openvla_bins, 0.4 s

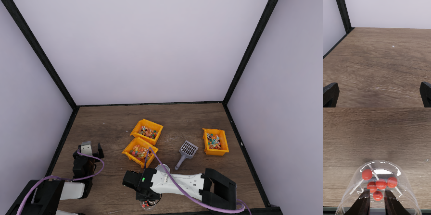R -65 422 727, -7 66 75, 100 3 6, 15. L -393 217 838, -26 -55 79, 97 -15 21, 87. Camera 873, 1 -66 -75

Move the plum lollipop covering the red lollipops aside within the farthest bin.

131 94 95 128 128 128 48 128 128 128 128 128 128 255
